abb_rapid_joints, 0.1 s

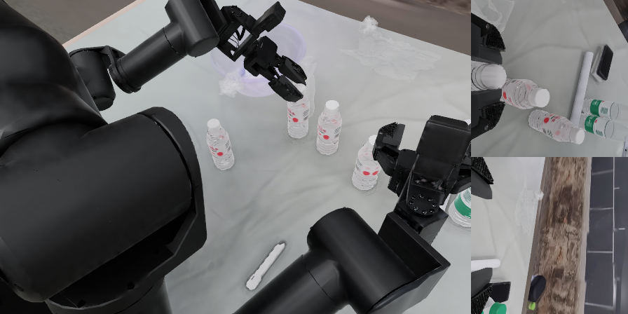R joints 14 -7 -26 -129 -6 36 37, 484 -329 289, 93 27 -25, 28 -96 2, 82. L joints -29 13 -30 -98 -11 56 -54, 527 -10 182, 33 -65 -69, -89 -46 1, 33. Camera 16 -397 776, 34 50 -80, 69 -71 -15
T_ROB_R: MoveAbsJ [13.7,-7.3,-25.6,-129.2,-6.0,35.6,36.9], vmax, fine, tool0;
T_ROB_R: g_MoveTo 82.4;
T_ROB_L: MoveAbsJ [-29.0,13.3,-30.3,-97.6,-11.4,55.7,-53.7], vmax, fine, tool0;
T_ROB_L: g_MoveTo 32.7;

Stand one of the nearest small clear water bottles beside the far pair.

T_ROB_L: MoveAbsJ [-31.8,14.1,-32.2,-92.0,-6.5,51.6,-50.1], vmax, fine, tool0;
T_ROB_L: g_MoveTo 0.0;
